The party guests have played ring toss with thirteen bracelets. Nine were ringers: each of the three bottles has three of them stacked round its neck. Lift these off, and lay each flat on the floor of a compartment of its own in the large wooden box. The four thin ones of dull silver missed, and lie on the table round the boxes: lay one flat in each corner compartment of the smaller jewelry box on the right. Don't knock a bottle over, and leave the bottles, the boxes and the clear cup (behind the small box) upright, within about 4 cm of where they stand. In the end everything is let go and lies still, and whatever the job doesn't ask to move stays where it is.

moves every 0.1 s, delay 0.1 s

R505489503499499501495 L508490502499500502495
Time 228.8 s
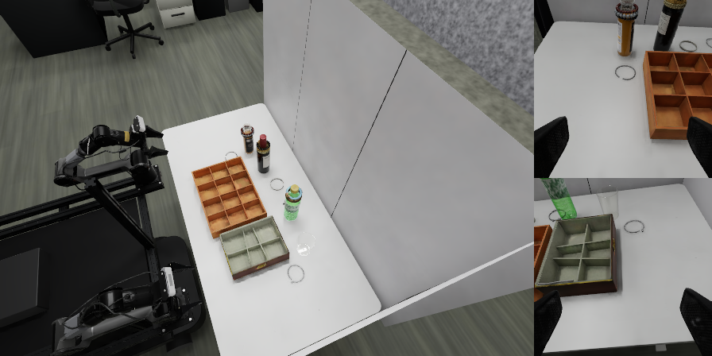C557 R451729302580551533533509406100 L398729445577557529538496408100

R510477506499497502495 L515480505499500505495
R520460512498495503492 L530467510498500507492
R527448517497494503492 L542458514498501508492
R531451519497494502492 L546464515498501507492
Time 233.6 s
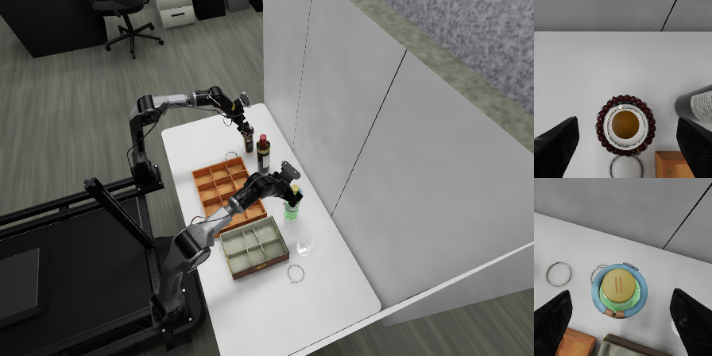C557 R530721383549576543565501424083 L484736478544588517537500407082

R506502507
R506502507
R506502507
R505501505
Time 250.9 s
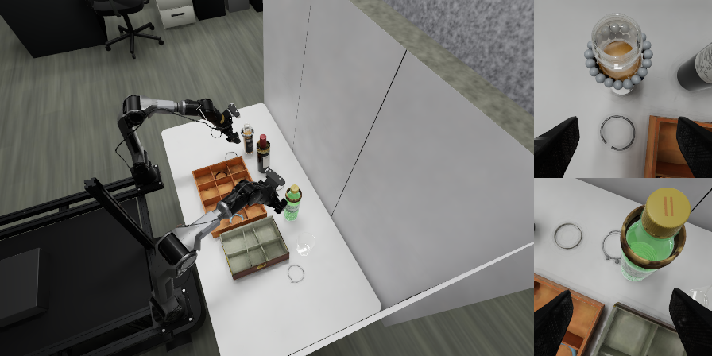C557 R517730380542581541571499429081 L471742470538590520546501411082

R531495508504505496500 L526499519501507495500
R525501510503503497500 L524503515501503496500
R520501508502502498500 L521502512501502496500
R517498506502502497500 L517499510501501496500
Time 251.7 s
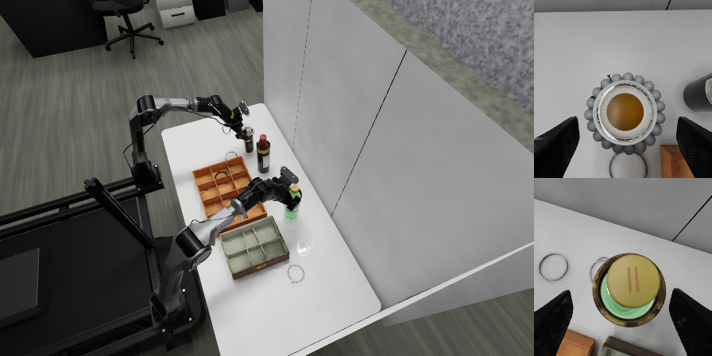C557 R529733385547578542566500425081 L481747477542589517536501407082

R510496504 L511497506500499497500
R510497503 L511498506500499497500
R508496502 L509496505500499497500
R506494500 L506494505500499497500
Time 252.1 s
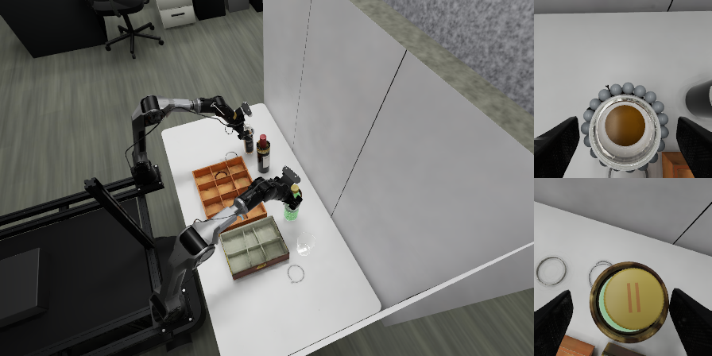C557 R531735387547578542566500425081 L483748478542589517536501407082

R505492499 L505492504500499496500
R505491499 L504491504500499496500
R505491499 L504492504500499496500
R505491499 L504492503500499497500
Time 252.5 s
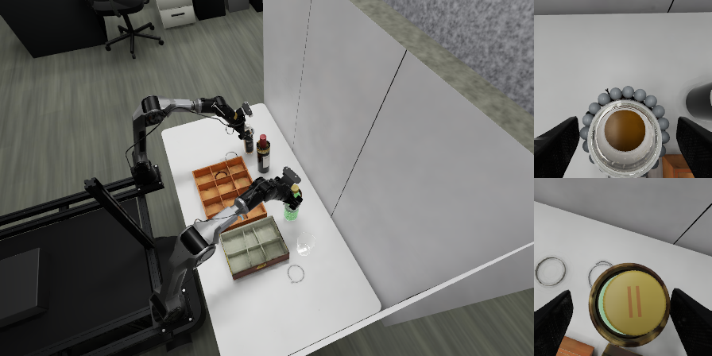C557 R531735387547578542566500425081 L484749478542589517536501407082

R505492499 L503492503500499497500
R505492499 L503492503500499497500
R505492498 L503492503
R504492498 L503492503500499497500
R504493498 L503492503
R504493498 L503493503
R504493498 L502494502
R504493498 L502495501
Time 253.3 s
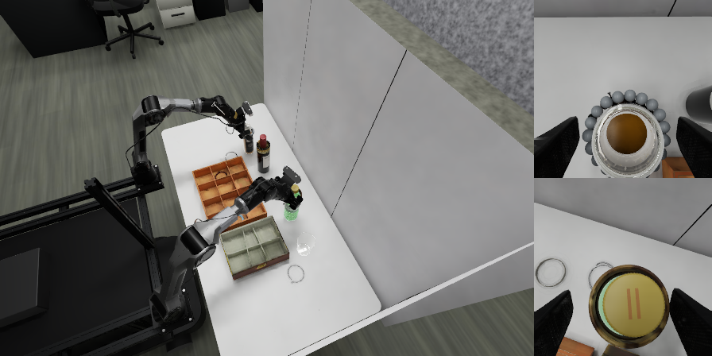C557 R531735387547578542566500425081 L485748478543589517537500407082

R504493498 L501496501
R503493499 L501496501
R502493499 L501496501
R501494500 L501496501
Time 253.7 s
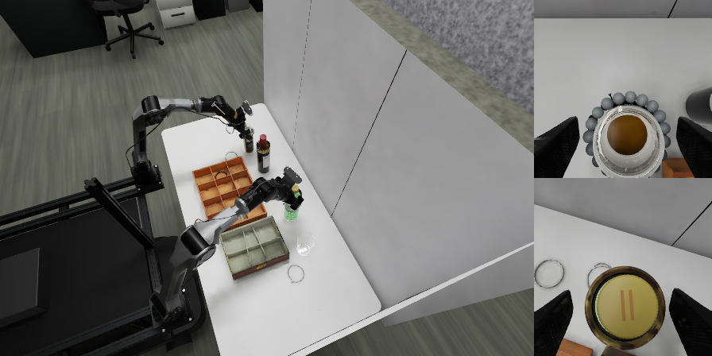C557 R532734386548577542566500425081 L485748479543588517537500407082

R501495500 L501496501
R501495500 L501496500
R501495500 L501496500
R501495500 L500497500
R501495500 L500497500
R501495500 L500497500
R500496500 L500497500
R500497500 L500497500
R500497500 L500497500
R500497500 L500498500
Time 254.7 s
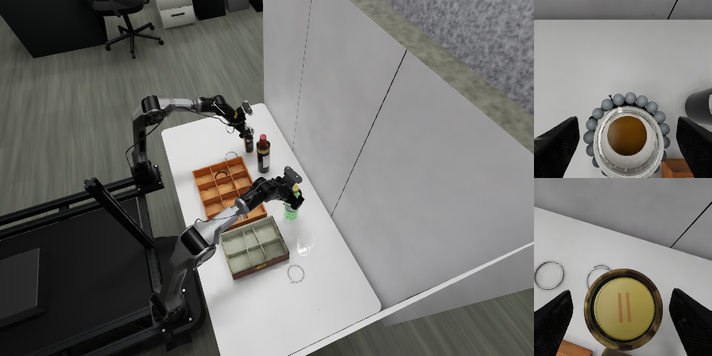C557 R532734387548577542566500424081 L485747479544588517537500407082

R499498500
hold
hold
hold
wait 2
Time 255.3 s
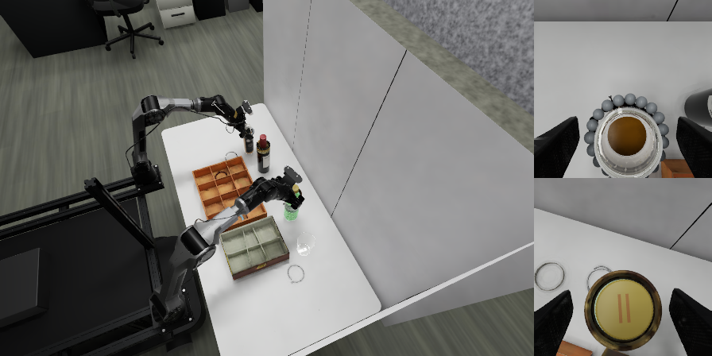C557 R533733387549576542566500425081 L485747479544588517537500407082

hold
hold
hold
hold
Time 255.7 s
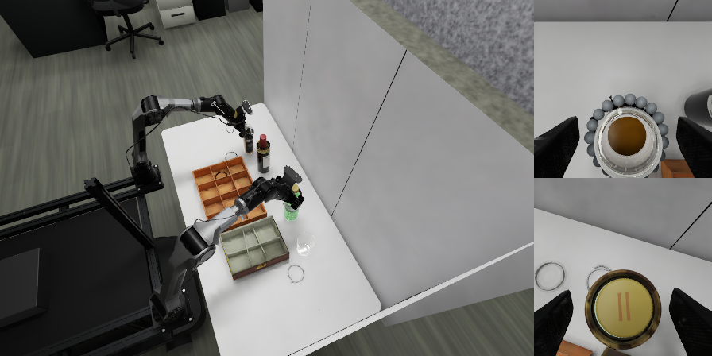C557 R532733386549576542566500425081 L485747479544588517537500407082

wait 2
R500500501500500500495 L500500500500500500495
R500500501500500500495 L500500500500500500495
R500499500500500500492 L500500500500500500492
R500500500500500500492 L500500500500500500492
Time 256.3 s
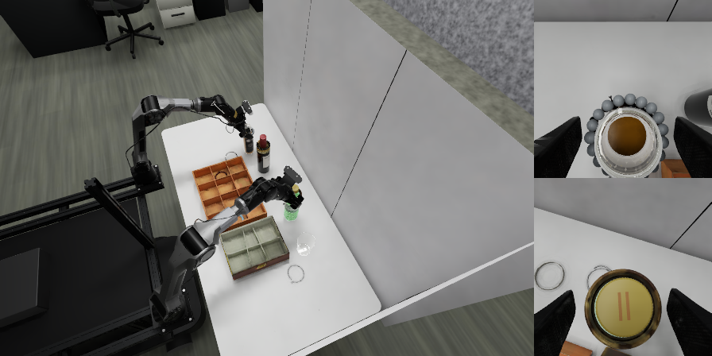C557 R532733386549576542566500425076 L485747479544588517537500407076

R500500501500500500492 L500500500500500500492
R500500501500500500492 L500500500500500500492
R500500500500500500492 L500500500500500500492
R500500500500500500492 L500500500500500500492
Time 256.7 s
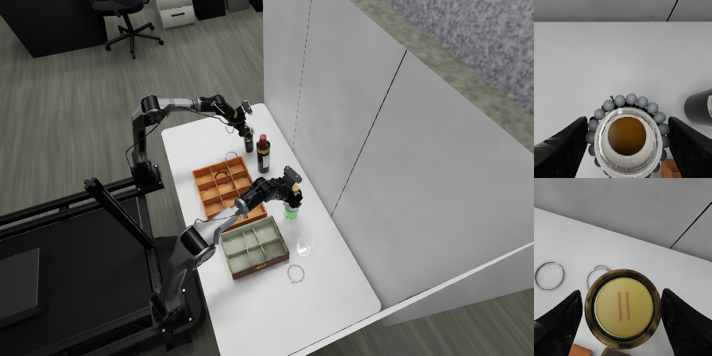C557 R532733386549576542566500425064 L485747479544588517537500407066

R500500501500500500492 L500500500500500500495
R500500501500500500492 L500500500500500500495
R500499500500500500495 L500500500500500500506
R500500500500500500506
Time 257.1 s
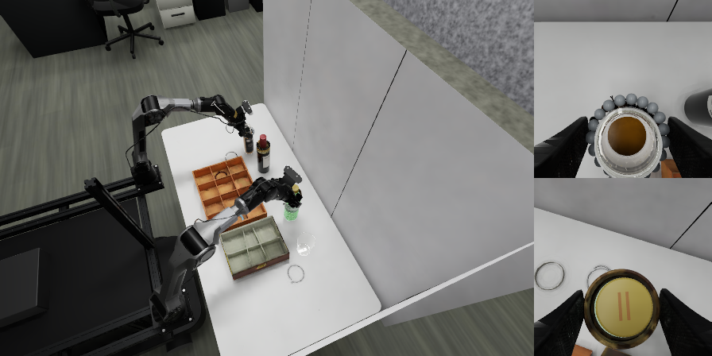C557 R532733386549576542566500425061 L485747479544588517537500407065

R500489500 L500493500
R500478500 L499487500
R500466500501500500500 L499482500
R499466500 L499481500
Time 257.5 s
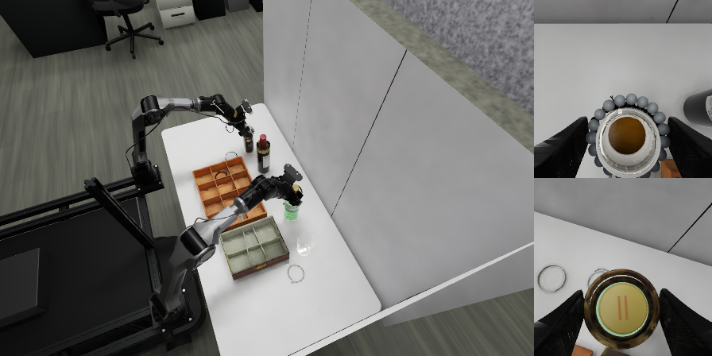C557 R533728387550575543566500425061 L485745479545588518537500407065

R498475499500500501500 L499484500
R498482499 L499481500
R498486500 L499478499
R499493501 L499478499
